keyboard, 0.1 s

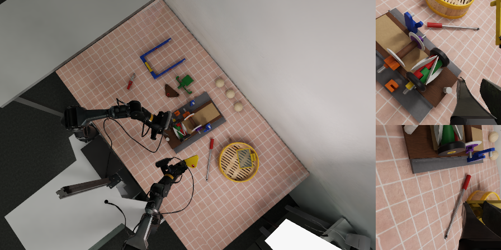R -29 1237 -16, 43 75 51, 73 -62 29, 19. L -103 1186 140, 55 77 -33, -25 -22 -94, 23. Camera 1400, 0 99 14, 100 0 0

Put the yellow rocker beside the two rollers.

R> a8 r2 w1 q3 l2 x19 L> r5 s10 k3
